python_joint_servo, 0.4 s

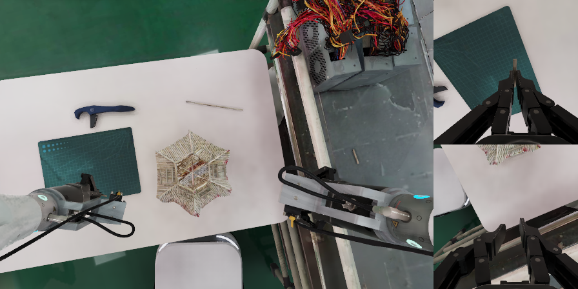R joints 129 -51 -100 79 -71 -83 54, 389 -200 320, 1 19 -98, 96 -26 -4, 19. L joints -107 54 98 -80 95 78 -33, 375 265 168, -2 2 -100, -97 23 2, 3. Camera 452 1 865, 7 -7 -100, -1 -100 7
right.servo_j([2.245, -0.882, -1.749, 1.381, -1.234, -1.449, 0.935])
right.gripper.move(0.019)
left.servo_j([-1.869, 0.937, 1.706, -1.404, 1.652, 1.367, -0.569])
left.gripper.move(0.003)

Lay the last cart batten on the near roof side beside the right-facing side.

right.servo_j([2.260, -0.763, -1.770, 1.300, -1.255, -1.456, 0.954])
right.gripper.move(0.020)
left.servo_j([-1.909, 1.063, 1.694, -1.391, 1.584, 1.441, -0.605])
left.gripper.move(0.001)
